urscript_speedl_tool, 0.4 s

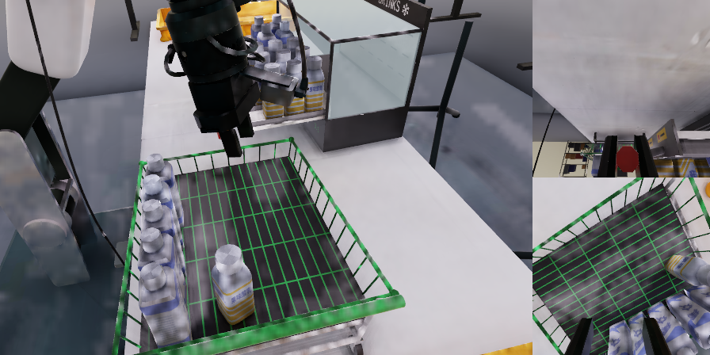R -50 303 466, 19 98 -6, -29 0 -96, 46. L -239 445 1133, 15 82 -55, 96 0 27, 15. Camera 575, -2 63 77, 100 3 0

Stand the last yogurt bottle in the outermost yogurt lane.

speedl(in_tool([0.043, 0.252, 0.037, -0.07, 0.00, 0.37]), a=5) # right
rq_move(6) # right
speedl(in_tool([0.000, 0.000, 0.000, 0.00, 0.00, 0.00]), a=5) # left
rq_move(255) # left
